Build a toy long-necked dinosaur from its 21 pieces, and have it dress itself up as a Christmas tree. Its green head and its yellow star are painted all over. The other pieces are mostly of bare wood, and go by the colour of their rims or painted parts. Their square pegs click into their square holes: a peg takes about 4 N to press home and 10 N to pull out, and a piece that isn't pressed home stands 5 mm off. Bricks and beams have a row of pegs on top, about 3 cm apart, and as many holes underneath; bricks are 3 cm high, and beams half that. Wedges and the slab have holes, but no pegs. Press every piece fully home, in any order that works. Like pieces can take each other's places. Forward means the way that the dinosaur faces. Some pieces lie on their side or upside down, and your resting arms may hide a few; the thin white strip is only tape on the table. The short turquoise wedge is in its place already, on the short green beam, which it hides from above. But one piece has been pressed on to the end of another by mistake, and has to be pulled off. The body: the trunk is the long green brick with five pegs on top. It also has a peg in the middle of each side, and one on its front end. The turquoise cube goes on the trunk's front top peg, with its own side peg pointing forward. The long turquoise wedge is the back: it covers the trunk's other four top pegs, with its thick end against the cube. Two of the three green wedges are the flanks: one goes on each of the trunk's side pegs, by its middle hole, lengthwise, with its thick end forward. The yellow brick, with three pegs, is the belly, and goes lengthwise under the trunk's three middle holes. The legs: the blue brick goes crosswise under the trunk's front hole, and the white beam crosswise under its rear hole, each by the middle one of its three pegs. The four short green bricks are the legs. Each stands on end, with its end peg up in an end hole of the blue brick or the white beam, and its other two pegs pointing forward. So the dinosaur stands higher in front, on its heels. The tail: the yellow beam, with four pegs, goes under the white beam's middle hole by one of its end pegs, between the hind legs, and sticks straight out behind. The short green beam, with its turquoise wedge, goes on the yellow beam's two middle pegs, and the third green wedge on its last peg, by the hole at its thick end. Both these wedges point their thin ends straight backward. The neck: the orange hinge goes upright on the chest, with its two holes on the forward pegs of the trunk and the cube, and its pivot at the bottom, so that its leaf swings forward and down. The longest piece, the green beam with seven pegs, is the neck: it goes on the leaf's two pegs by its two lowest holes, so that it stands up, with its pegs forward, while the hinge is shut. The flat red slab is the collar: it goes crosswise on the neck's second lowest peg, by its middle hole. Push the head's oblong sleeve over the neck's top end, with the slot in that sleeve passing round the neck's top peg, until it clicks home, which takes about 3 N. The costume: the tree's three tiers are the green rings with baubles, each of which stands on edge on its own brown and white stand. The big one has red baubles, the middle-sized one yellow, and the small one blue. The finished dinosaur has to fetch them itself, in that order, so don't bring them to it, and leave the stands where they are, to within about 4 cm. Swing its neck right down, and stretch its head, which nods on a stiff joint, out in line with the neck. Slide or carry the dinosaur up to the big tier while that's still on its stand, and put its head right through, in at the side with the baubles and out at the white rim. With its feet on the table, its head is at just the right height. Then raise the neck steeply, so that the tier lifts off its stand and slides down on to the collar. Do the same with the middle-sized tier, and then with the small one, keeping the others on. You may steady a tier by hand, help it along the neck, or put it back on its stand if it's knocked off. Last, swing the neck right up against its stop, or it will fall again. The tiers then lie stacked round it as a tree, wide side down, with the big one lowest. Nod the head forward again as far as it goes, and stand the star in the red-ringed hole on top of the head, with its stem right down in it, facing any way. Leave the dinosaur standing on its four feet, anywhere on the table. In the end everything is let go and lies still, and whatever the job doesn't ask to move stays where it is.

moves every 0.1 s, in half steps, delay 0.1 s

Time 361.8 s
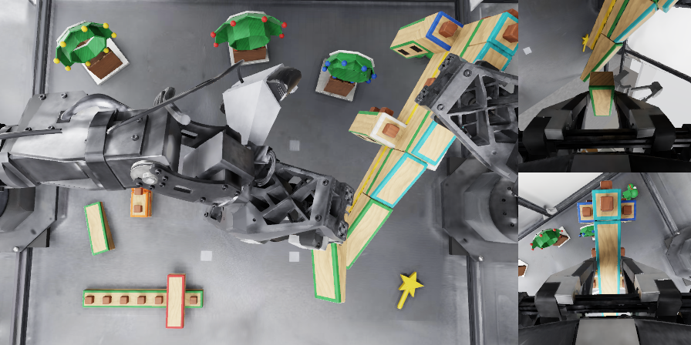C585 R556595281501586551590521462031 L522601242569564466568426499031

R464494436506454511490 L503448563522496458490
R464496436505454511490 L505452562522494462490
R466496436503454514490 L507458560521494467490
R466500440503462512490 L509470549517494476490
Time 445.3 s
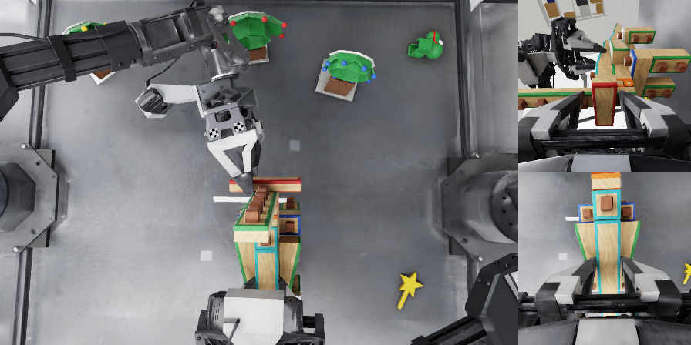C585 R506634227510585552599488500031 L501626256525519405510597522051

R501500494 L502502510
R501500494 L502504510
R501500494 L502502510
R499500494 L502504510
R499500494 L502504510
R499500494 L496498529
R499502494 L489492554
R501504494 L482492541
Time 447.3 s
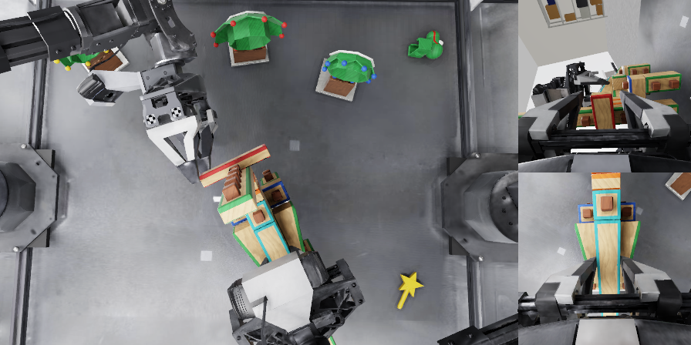C585 R509629237481585550588492547031 L482621262525519405510597522051

R517502531500464500490 L468478542
R519504533500458500490 L484486520
R520504535498454500490 L495492505
R522508536498454500490 L498494498
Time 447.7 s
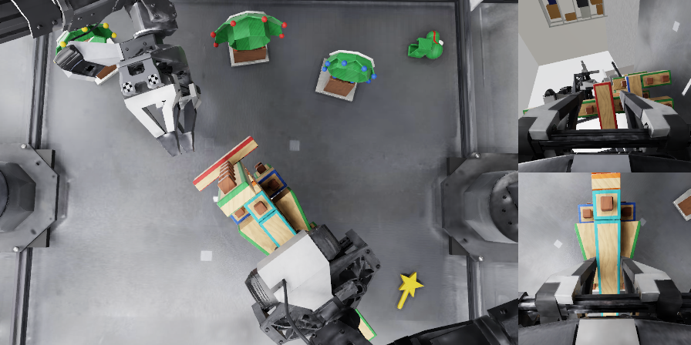C585 R512629241470585543573492567031 L479620267526519405510597522051

R522508536498454498490 L498492498
R523512532498454498490 L498492498
R523514530498454498490 L498494498
R523514530496454499490 L498496498
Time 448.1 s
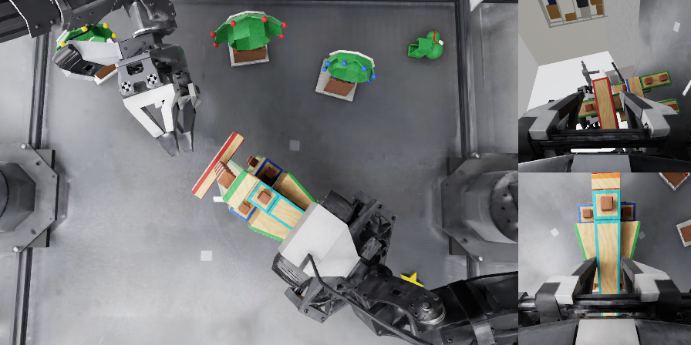C585 R515628247460585534554492584031 L479619267526519405509597522051

R521514528495456497490
R520514526493456497490
R520514524493456497490
R520516524494458499490
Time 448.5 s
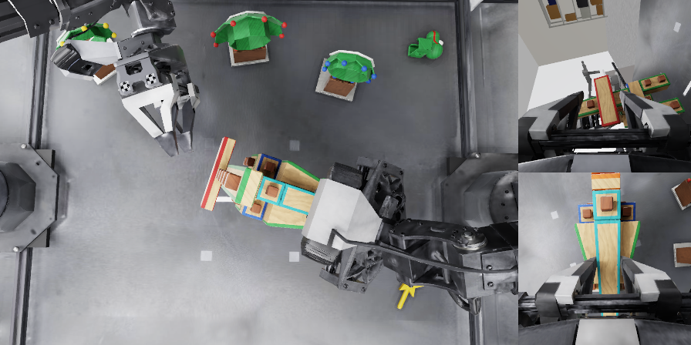C585 R520628253453586518524492597031 L478619267526519405509597522051

R517514523494462499490
R515514521494464499490
R514514519491464498490
R513512520491464498490
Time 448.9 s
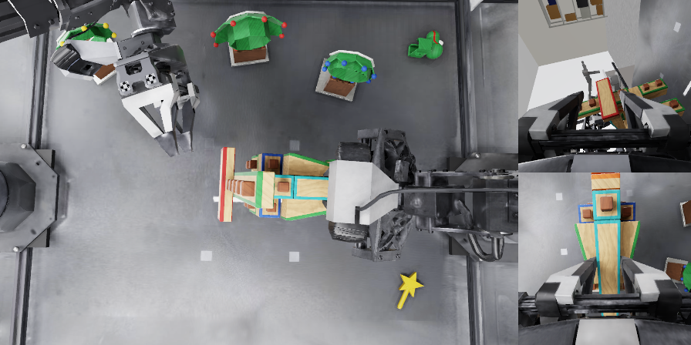C585 R524628257451587507501492600031 L478619267526519405509597522051

R514512519489464498490
R514514519489464498490
R516514519489464498490
R518516519489462496490
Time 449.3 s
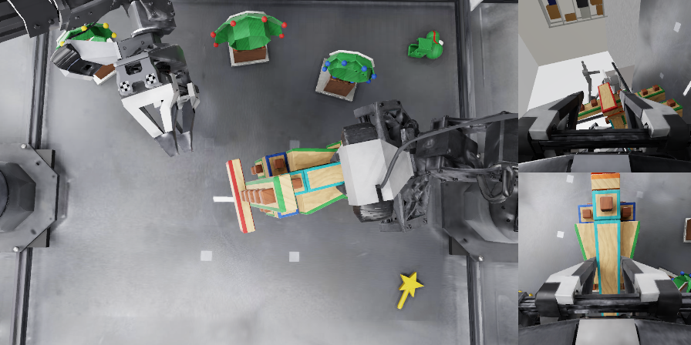C585 R528629261452588495475492597031 L478619267526519405509597522051

R518518519489460496490
R517520521490460494490
R515522521490460494490
R515522521490460494490
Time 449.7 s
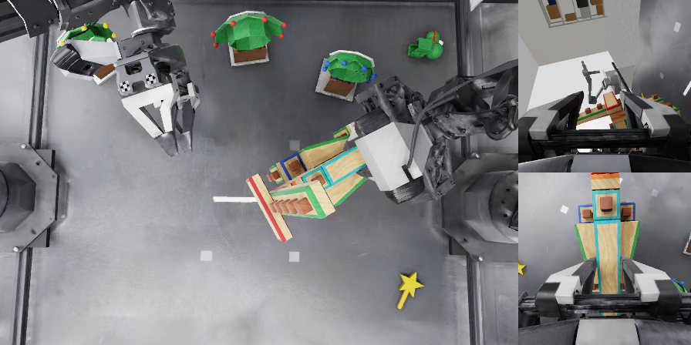C585 R535630266459590483449493586031 L478619267526519405509597522051

R517538523490466494490
R515548523490474494490
R507544515489486496490
R498548502487496497490
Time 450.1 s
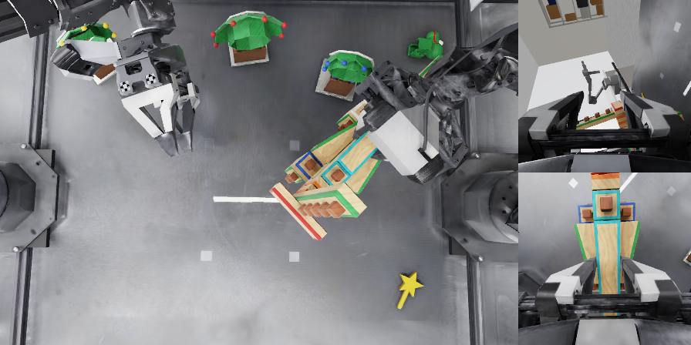C585 R541635272467591476430494571031 L478619267526519405509597522051

R494552491487500497490
R489552488487502499490
R489548488487502499490
R489544486487502499490
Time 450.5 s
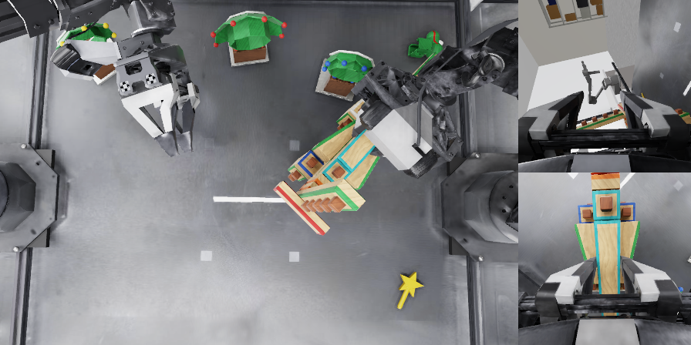C585 R541640272468591475429494570031 L478619267526519405509597522051

R491534488487502499490
R491532488487502499490
R491534488487504499490
R491538488487504499490
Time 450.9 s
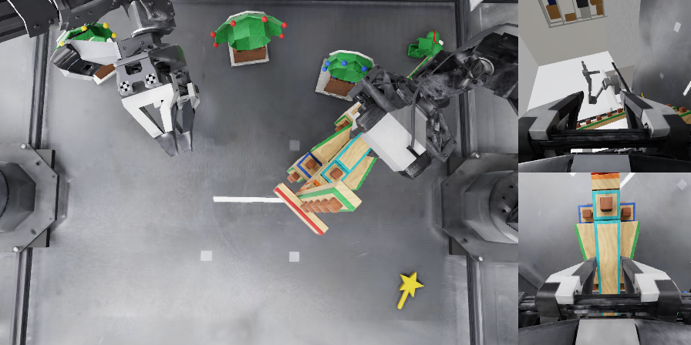C585 R541643272468591475429495570031 L478619267526519405509597522051

R491538488487504499490
R491532488487504499490
R493526487489504498490
R493522487489504498490
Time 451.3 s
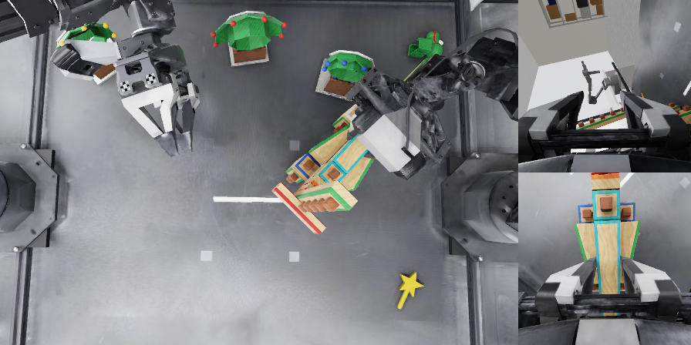C585 R541645272468591475429495570031 L478619267526519405509597522051

R493520487489504498490
R494518489489502498490
R493520487487502499490
R496516491492502500490
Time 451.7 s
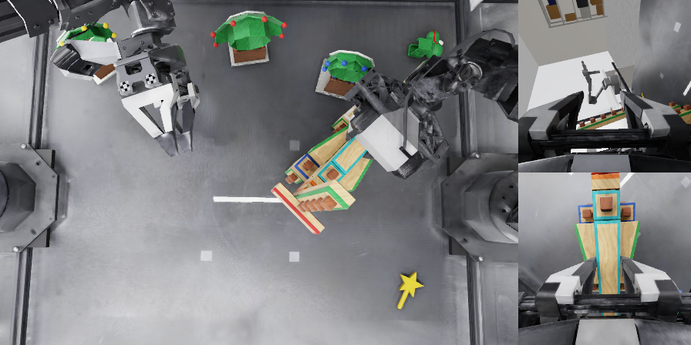C585 R540646272468591473430496571031 L478619267526519405509597522051

R499512494494502499490
R501510496
R503506495
R503506493
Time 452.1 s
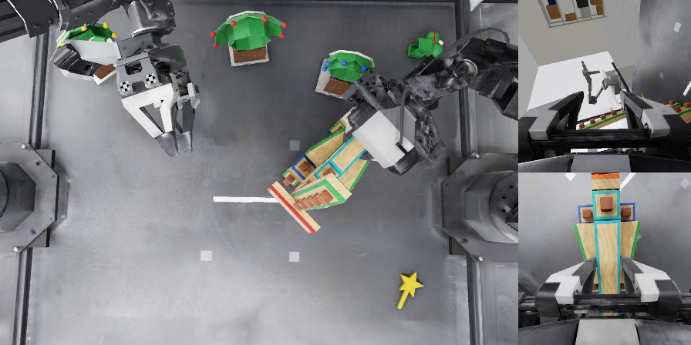C585 R540646272467590472431497572031 L478619267526519405509597522051

R503506493
R503506493
R503506493500498498522
R503506493500498498522
R503506493500498498518
hold
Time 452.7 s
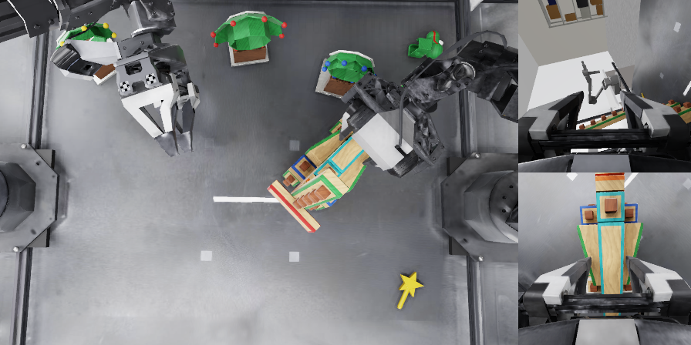C585 R540647270467590471430498572051 L478619267526519405509597522051

hold
R501500504
R501498504
R501498504
hold
R509472512
R515448521
R519434539505498503500
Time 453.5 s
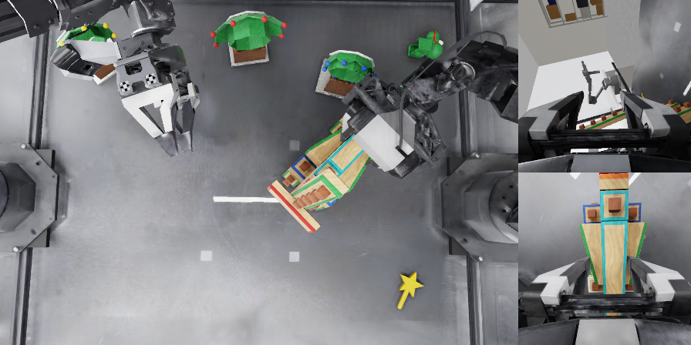C585 R541646271469590470430500571051 L478619267526519405509597522051

R518432553510494506500
R521448567513488505500
R523460577517486504500
R524468583519484504500
